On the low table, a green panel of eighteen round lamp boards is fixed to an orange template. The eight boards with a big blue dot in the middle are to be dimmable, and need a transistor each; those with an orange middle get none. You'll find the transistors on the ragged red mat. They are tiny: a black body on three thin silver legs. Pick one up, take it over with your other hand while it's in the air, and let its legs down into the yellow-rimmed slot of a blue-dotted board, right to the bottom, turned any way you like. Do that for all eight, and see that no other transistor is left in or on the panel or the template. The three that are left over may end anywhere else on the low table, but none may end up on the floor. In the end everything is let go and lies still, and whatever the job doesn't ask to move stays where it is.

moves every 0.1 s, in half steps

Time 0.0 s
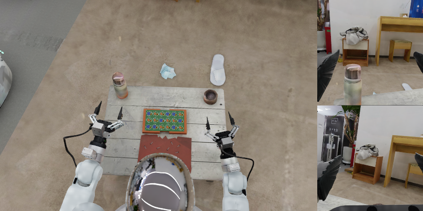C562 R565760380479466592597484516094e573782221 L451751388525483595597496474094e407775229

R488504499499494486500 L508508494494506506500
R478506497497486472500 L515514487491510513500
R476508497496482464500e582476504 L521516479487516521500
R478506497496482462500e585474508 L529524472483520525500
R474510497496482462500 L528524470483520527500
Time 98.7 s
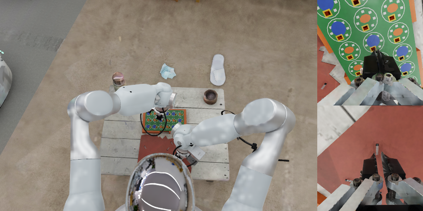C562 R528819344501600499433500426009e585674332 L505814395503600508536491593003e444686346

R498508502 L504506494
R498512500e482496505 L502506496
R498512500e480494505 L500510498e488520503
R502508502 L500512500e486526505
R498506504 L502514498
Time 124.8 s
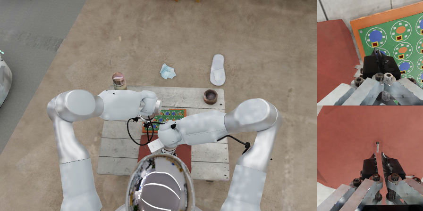C562 R512817346499600499453500588009e581683337 L490813385503600508527492596003e432678342

R502500502
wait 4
R502506502 L498502500
R502510502
R500512500 L498504498
R500514498e474484503 L500506500
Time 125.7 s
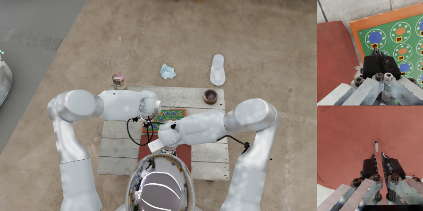C562 R512818346499600499454500589009e580683337 L489814385502600508527491596003e432678342

R500514498e470478504 L500506498
R506508504 L500506500
R504508504 L500506500
R502508502 L498506500
R500510500e482492503 L500508500
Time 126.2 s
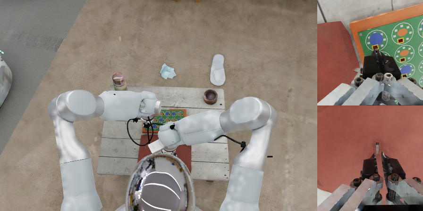C562 R512820346499600500454500589009e576681338 L489815386502600508527491596003e432679343

R500510498e478490503 L500512500
R504506504 L500512498
R502506504 L498512498
R500504502 L500508500
R500506500 L500508500
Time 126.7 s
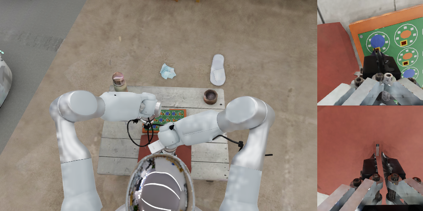C562 R512822347500600500454500589009e573680338 L489818385502600508527491596003e432681343

R500504498e490494501
Re490494501
R500500500 L500500500
hold
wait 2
R500504500 L500498500500500500514
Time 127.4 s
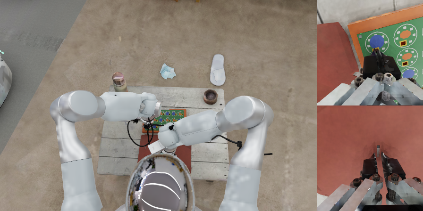C562 R512822346500600500453500589009e572679338 L489818386502600508527491596003e433681343

R500506500 L500496500500500500511
R502506500500498500491 L500490498500500500509
R500504498500498500491 L500486496
L502476496500494492500
R500500498 L504470496501488484500
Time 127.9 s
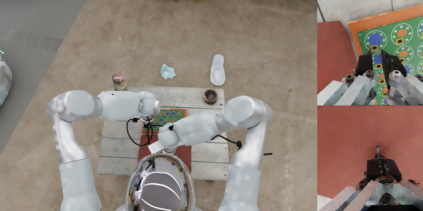C562 R512823347499600500453500588002e572680338 L489815386504600509525491596013e431679342

R500488500496498506500 L509456489505482476500
R500478502493494512500 L517442479504478470500
R509462524491490519499 L524440467504478468500
R514452539491488521499 L530446460504478468500e430484460
R521450561491490521499 L537456452502478468500e440490463
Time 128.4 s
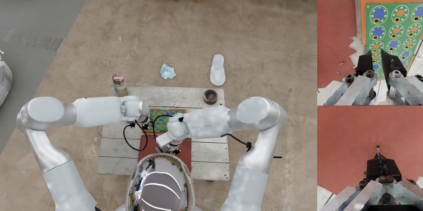C562 R512816348487599492445500584002e580676335 L494803382527595517502482598013e410677334

R519456563491490521499 L533462452503478472500
R521464565491492521499e551520485 L535472452502478470500
R519470559489490519499e544532492 L540478456502480468500
R511478552487490519499 L534488460502478470500
R506482546487490519499 L532490466502478470500e461538480
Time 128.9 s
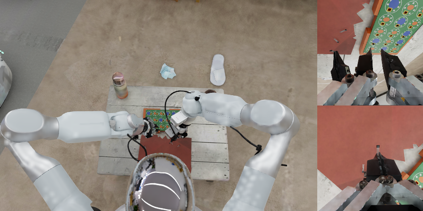C562 R515806362470593477435498576002e590680332 L502796374548582530473481594013e395685326

R506486540485490517499 L532494468502478470500e467542484
R506490536485490515499 L527498475503476472500
R502494530491494511499 L527502479502476470500
R499494524494496506499 L525502483502476470500
R499492516 L519504485503476472500
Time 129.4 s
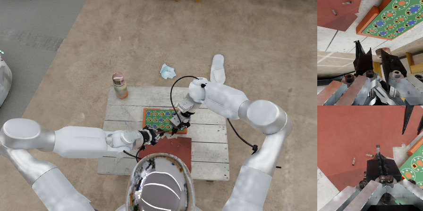C562 R516803369463586466430498571002e589687335 L509795371560565546448488584013e389697323

R497494516498500498499 L519504487503478472500
R497494512 L517506489503478472500
R497494512 L514506493503476472500
R499492510500500498499 L514508493501482480500
R496492508 L514510495499488488500
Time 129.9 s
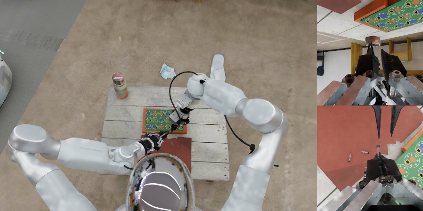C562 R516801372464587465430499571002e587687336 L512796370562551559432498573013e388710323

R494490504 L512502501500494494500
R494486502 L506504504
R498490500 L502500504e498508496
R500496498 Le496508494
L500496502
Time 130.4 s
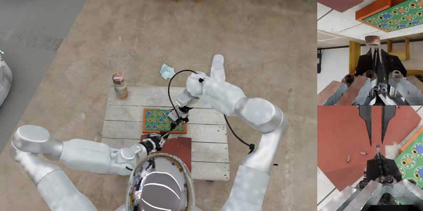C562 R515799372464587466430499571002e586686336 L513797370562549561430500571013e389713324

L500496502
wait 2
L502498504
L504500506
L506502506
L504502506
L502500504500500500488
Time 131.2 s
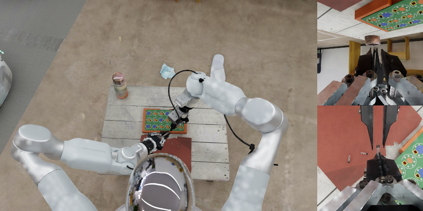C562 R515799372464587465430500571002e586686336 L514797371562549561430500571011e390713325

L502500502500500500488
L502500500500500498492
hold
hold
hold
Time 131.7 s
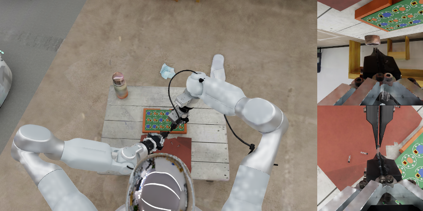C562 R515799372465587465430500571002e586686336 L514798371562549561430501571002e390713325

hold
R498498500500500498514 L500498502
R500498502500500498508
R506494506502500498505 L490494499499508512499
R515490509504500498500 L480490497497516522499
R520488507506500496500 L474486509495522526498
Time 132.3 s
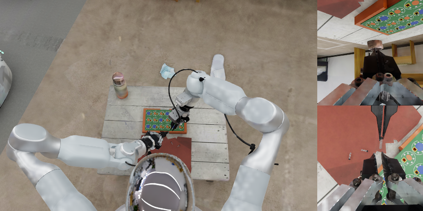C562 R516798373466588466430500571009e586685335 L512797371562555556435496575003e389709324

R522490503506502494500 L469492518494524528498
R522490499506500494500 L466496534495522528498
R524492497506500494500 L468502538498520530498
R524494495506500494500 L472508540498522530498
R524494493506500494500 L476510539496522530498
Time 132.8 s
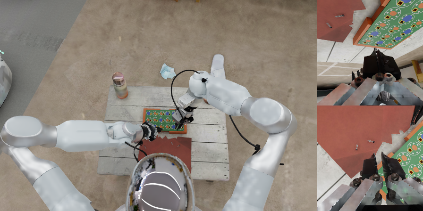C562 R522796372471591472430500571009e590680332 L505799376554576537458486590003e392694325

R522494491506500494500 L472514542496522530498
R522496491506500494500e523490485 L478516539496522530498e546466530
R522496491506500494500e523492485 L478520537496522530498e556468533
R519496487506500496500 L484520533496522530498
R519496489506500496500 L484520529498522532498
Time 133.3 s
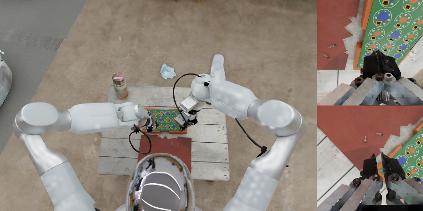C562 R527795370476594477430500571009e594676329 L500805382537590522483483597003e406684334

R521496487506500494500 L487518523496522530498
R521498489506500494500 L491516517496522530498
R519498487506500494500 L491516517496522532498e606452526
R517498489506500494500 L495514512496524532498e611454522
R515498489506500496500 L491510515498524532498
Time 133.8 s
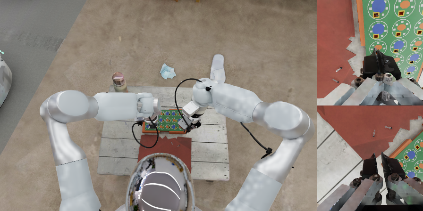C562 R532794368481596481430500572009e596672326 L499809384517598511507487599003e427676340

R514500491506500496500 L491510513497520528498
R514500491506500494500 L494512508497516524498
R512500491506500494500 L497512510499508514498
R512500491506500494500 L498512506
R514500491504500496500 L496512504
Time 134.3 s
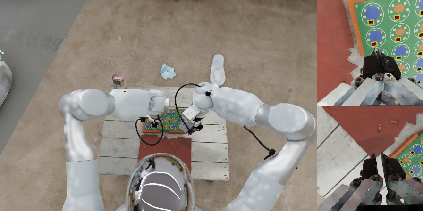C562 R535794366486598486430500572009e598669323 L498812385502600508520492598003e442675343

R512500491502500498500 L498510502
R508500496 L498504502e492510502
R504500498 Le492508502
hold
hold
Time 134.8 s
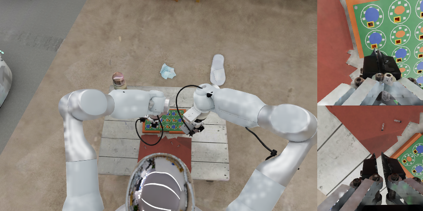C562 R536794365487598487430500572009e599669322 L497813386501600508520492598003e441677343

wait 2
L502502498
L502504498
L502506498
L500504498
L500504500
L500504500
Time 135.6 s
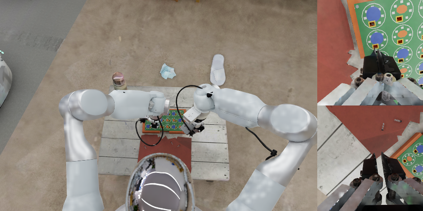C562 R536794365487598487430500572009e599669322 L498814385501600508520492598003e441677343

L500504500
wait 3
L500500504
L500502504
L500504504
L500504502
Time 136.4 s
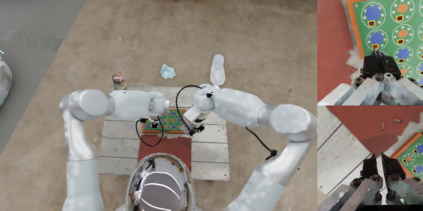C562 R536794365487598487430500572009e599669322 L498815385502600508520492598003e441678344

L498506502
L498508502
L498512502
L500514502
L498512502e492516504
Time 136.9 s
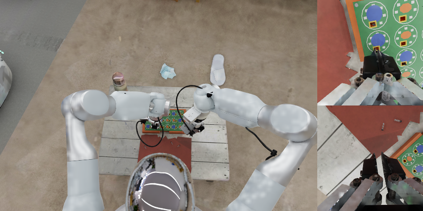C562 R536794365487598487430500572009e599669322 L498817385502600508520492598003e441680344

L498510502e492514504
L502504502
L500500500
L500500500
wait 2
L500498500500500500514
L500496500500500500511
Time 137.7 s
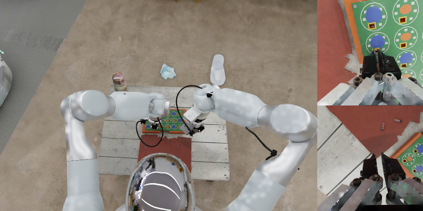C562 R536794365487598487430500572009e599669322 L498818386501600508520491598007e440681344

L500490500500500500509
L500486496
L498476498500500500508
L496470500500500500508
L490468505500500500506
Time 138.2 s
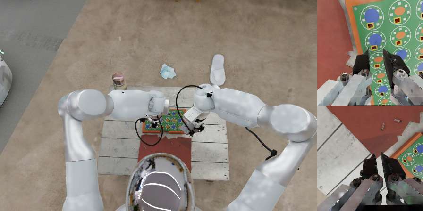C562 R536794365487598487430500572009e599669322 L497814386501600508520492598018e440678343

L486468505
L480472507
L474476507
L472480507
L476482507
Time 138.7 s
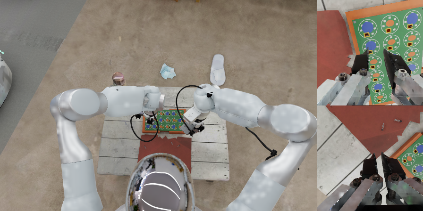C562 R536794365487598487430500572009e599669322 L492807388501600508520491598020e436673341

L480488505
L480490505
L482492503
L484492505
L486494503
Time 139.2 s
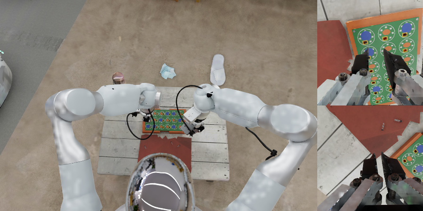C562 R536794365487598487430500572009e599669322 L488805389501600508520491598020e433671340

L486494503
L486496503
L484496505
L484494505
L488496503
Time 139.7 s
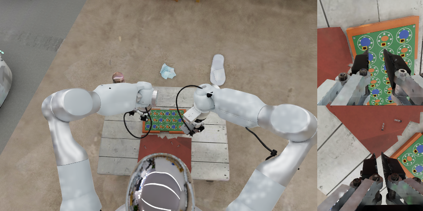C562 R536794365487598487430500572009e599669322 L485804390501600508520492598020e432670339

L494498502
hold
hold
hold
hold
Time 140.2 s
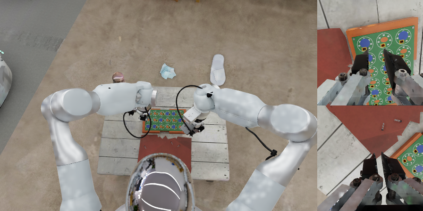C562 R536794365487598487430500572009e599669322 L485803390501600508520492598020e431670339

hold
hold
hold
hold
hold
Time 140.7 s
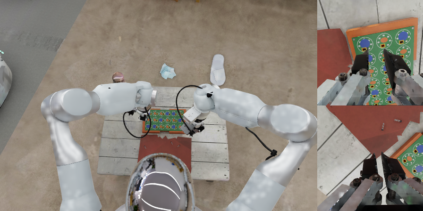C562 R536794365487598487430500572009e599669322 L485803390501600508520492598020e431670339

hold
hold
hold
hold
hold
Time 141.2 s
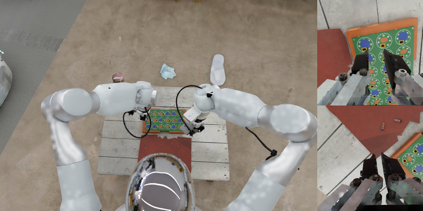C562 R536794365487598487430500572009e599669322 L485803390501600508520492598020e431670339

done
